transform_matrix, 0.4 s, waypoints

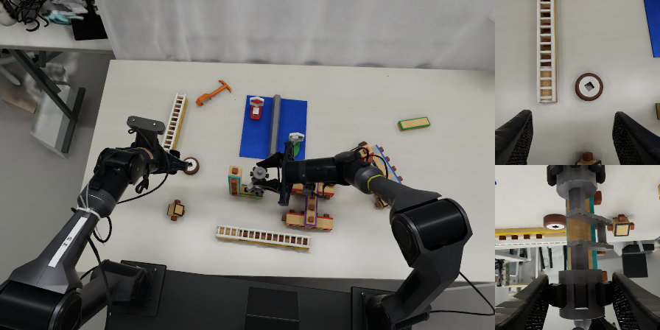R 287 21 137, 2 87 -50, -100 3 1, 48. L 289 266 190, 50 -5 -87, -11 -99 -1, 62. Camera -38 35 950, 39 3 -92, 11 -99 2
right matrix: -0.025 -1.000 0.019 0.287 -0.496 0.029 0.868 0.021 -0.868 0.012 -0.496 0.137; gripper: 0.048
left matrix: 0.860 -0.105 0.499 0.289 -0.094 -0.994 -0.048 0.266 0.501 -0.005 -0.866 0.190; gripper: 0.062

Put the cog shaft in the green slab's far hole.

right matrix: -0.029 -0.999 0.023 0.286 -0.509 0.035 0.860 0.020 -0.860 0.013 -0.510 0.130; gripper: 0.005
left matrix: 0.858 -0.103 0.503 0.289 -0.091 -0.995 -0.049 0.266 0.505 -0.004 -0.863 0.190; gripper: 0.063
